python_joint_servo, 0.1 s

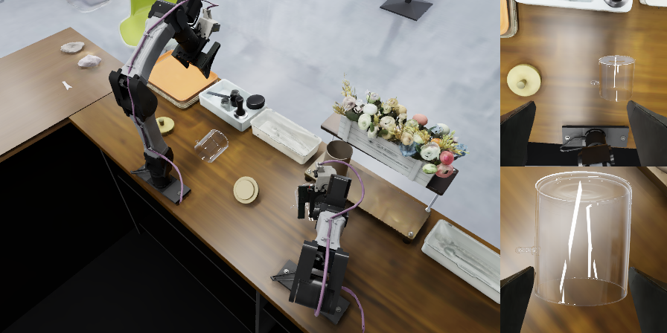R joints 20 54 21 -12 -22 -13, 210 -173 63, 49 58 -66, 70 -71 -10, 86. L joints 12 85 111 -88 5 9, 271 356 311, 47 0 -88, 2 -100 1, 87. Camera -430 -443 1092, 49 40 -78, 63 -78 -1
right.servo_j([0.356, 0.944, 0.371, -0.213, -0.380, -0.219])
right.gripper.move(0.086)
left.servo_j([0.203, 1.490, 1.931, -1.535, 0.094, 0.163])
left.gripper.move(0.087)

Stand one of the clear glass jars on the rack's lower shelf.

right.servo_j([0.356, 0.938, 0.385, -0.221, -0.381, -0.217])
right.gripper.move(0.045)
